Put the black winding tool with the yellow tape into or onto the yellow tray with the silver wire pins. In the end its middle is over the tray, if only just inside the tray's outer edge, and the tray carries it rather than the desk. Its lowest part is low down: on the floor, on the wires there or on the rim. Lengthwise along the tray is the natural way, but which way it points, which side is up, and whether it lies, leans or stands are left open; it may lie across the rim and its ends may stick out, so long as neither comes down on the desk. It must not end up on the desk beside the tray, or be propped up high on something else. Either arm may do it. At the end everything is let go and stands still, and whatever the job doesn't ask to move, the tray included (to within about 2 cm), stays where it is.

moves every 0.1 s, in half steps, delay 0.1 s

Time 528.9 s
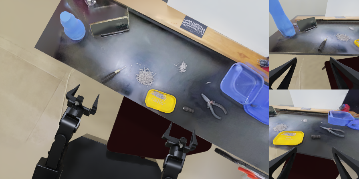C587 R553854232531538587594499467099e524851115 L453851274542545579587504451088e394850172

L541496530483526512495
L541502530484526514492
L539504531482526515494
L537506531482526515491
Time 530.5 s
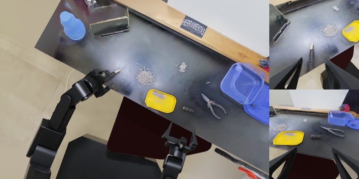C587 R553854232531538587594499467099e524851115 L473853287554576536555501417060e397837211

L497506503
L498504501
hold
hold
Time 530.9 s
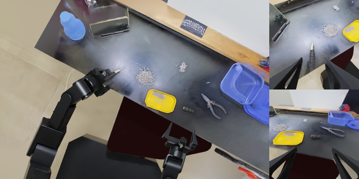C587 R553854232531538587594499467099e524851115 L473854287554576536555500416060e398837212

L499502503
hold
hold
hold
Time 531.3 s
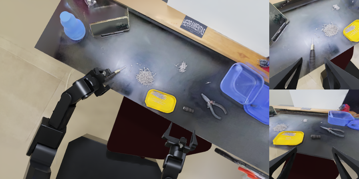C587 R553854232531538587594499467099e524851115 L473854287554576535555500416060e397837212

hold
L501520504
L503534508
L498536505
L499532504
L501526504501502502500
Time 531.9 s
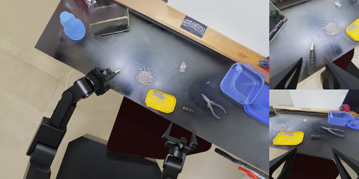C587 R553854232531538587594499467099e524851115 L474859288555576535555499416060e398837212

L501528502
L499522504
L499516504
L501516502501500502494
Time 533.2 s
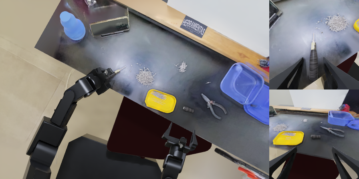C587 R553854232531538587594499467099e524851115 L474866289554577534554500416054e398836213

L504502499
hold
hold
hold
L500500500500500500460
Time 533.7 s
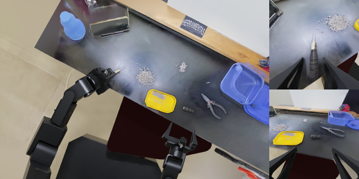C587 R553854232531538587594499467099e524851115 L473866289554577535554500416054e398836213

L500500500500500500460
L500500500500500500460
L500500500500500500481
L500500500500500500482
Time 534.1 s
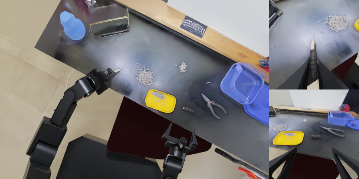C587 R553854232531538587594499467099e524851115 L473866289554577535554500416019e398836213

L500500500500500500482
hold
L511474494500504500490
L523450487500508500490
L549440478503516497490
L573436474506524494490
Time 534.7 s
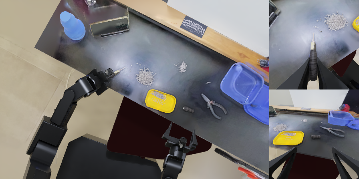C587 R553854232531538587594499467099e524851115 L474864288552579532552500414019e399836214

L585440465504526492490
L560456476502518495490
L557468475502518495490
L565472468502522495490
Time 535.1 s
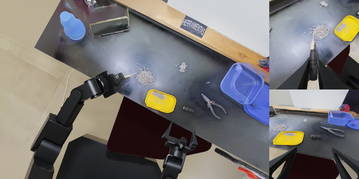C587 R553854232531538587594499467099e524851115 L485857283557578525539501408019e404834217

L583474459500526494490
L564480471499518496490
L555490476497516499490
L561494469499520498490
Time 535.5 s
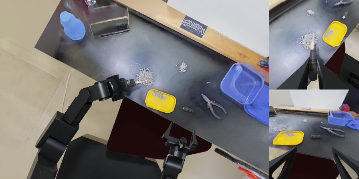C587 R553854232531538587594499467099e524851115 L496854277561577517526501403019e409832220

L578492462499524496490
L561490469499518496490
L556496473497516497490
L560502472497520497490
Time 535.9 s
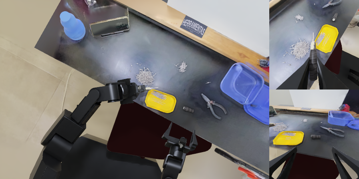C587 R553854232531538587594499467099e524851115 L507854271562578508511501401019e417830223

L578504462497524499490
L559500470499516498490
L551510475499516498490
L545520477500518500490
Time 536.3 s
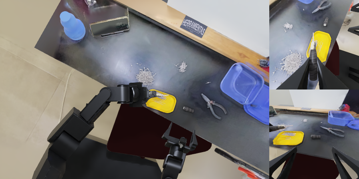C587 R553854232531538587594499467099e524851115 L519856265564577499497501400019e424827226

L549522476498516501490
L548510474497514499490
L536510481498512501490
L526512489500508500490
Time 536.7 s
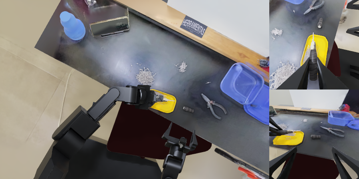C587 R553854232531538587594499467099e524851115 L526860261563577492487500401019e429823228

L519512493
L514512491
L516508490e508486510
L518506491e508484512
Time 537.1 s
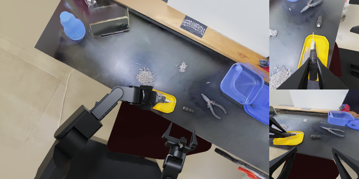C587 R553854232531538587594499467099e524851115 L528863261563577491486500401019e431822229

L509506495500504500490
L505508502
L503506503
hold
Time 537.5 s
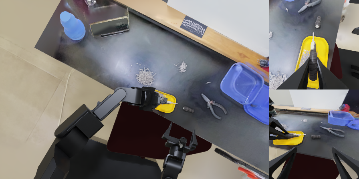C587 R553854232531538587594499467099e524851115 L529865260563577490485500401019e432820230

L504496499
L506494498
L506494498
L506494498
L506494498
L506494498
L506496498
L504496499
hold
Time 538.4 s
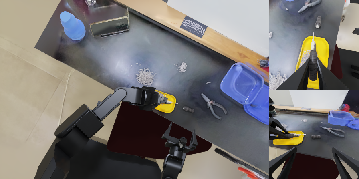C587 R553854232531538587594499467099e524851115 L529865260563577490485500401019e432820230

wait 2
L500500500500502500519
L500500500500502500519
L500502500500500500517
L497506499
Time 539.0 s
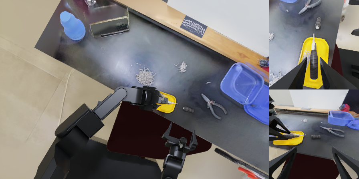C587 R553854232531538587594499467099e524851115 L530864260563577490484500401037e433819231

L499506496
L497506499
L497506499
L491482499
L487458500
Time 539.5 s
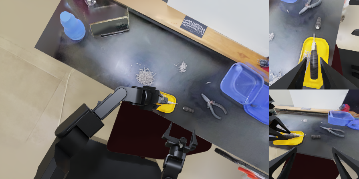C587 R553854232531538587594499467099e524851115 L529864260562577490484500401037e432819231

L477418508502500495523
L465400515504498492523
L468434522506498494513
L479474518505498496500
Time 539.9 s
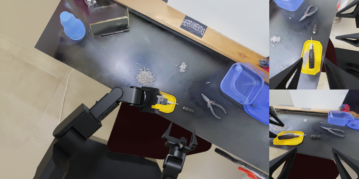C587 R553854232531538587594499467099e524851115 L527851259563577488483499402059e430820230

L488496508
L489498510
L489496510
L488496508
L488496508
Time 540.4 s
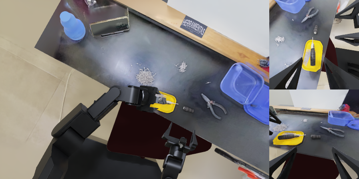C587 R553854232531538587594499467099e524851115 L526850260563577489483500401059e429821231

L494498506
hold
hold
hold
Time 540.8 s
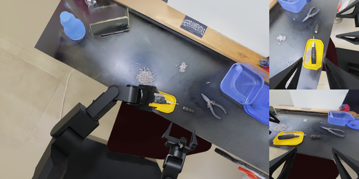C587 R553854232531538587594499467099e524851115 L525850261563577490484501401059e428821231

hold
hold
hold
hold
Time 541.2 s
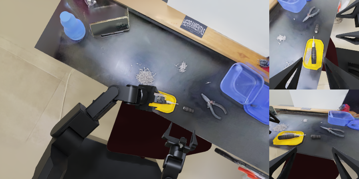C587 R553854232531538587594499467099e524851115 L525850261563577490484501401059e428821231

hold
hold
hold
hold
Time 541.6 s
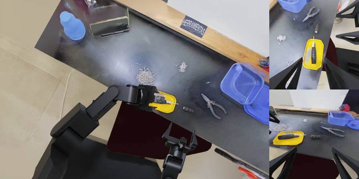C587 R553854232531538587594499467099e524851115 L525850261563577490484501401059e428821231

hold
hold
hold
hold
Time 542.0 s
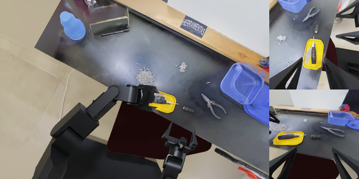C587 R553854232531538587594499467099e524851115 L525850261563577490484501401059e428821231

done
